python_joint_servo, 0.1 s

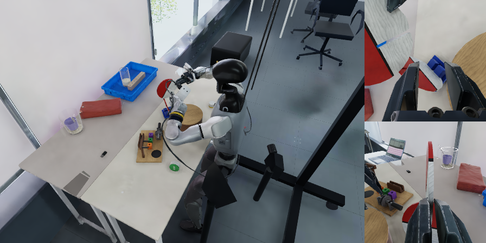R joints -34 -88 44 3 87 -16 45, 330 -173 204, 60 80 -11, 80 -60 -1, 5. L joints -73 41 -51 -25 -35 48 -25, 284 -83 177, 32 -79 -52, -85 1 -53, 25. Camera -102 813 966, 26 -66 -70, -93 -38 1
right.servo_j([-0.589, -1.543, 0.774, 0.061, 1.515, -0.273, 0.789])
right.gripper.move(0.005)
left.servo_j([-1.283, 0.712, -0.884, -0.437, -0.608, 0.831, -0.439])
left.gripper.move(0.025)

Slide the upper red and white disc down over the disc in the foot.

right.servo_j([-0.570, -1.587, 0.765, 0.056, 1.542, -0.273, 0.783])
right.gripper.move(0.000)
left.gripper.move(0.026)
